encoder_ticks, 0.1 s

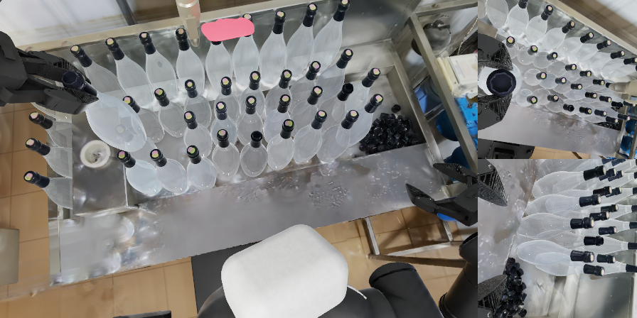R joints 23 -25 -71 -151 4 74 97, 266 -441 198, 74 32 -59, 40 -92 0, 92. L joints 5 147 29 -76 77 40 -88, 442 250 514, 18 -46 -87, -94 -34 -2, 31. Camera 157 47 944, 29 -5 -96, -16 -99 0
2307,1767,1239,326,2096,2892,3157,92,2109,3718,2379,1179,2927,2508,1042,31

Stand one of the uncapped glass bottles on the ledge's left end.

2307,1767,1239,326,2096,2892,3157,92,2026,3700,2310,1128,2919,2541,1078,0
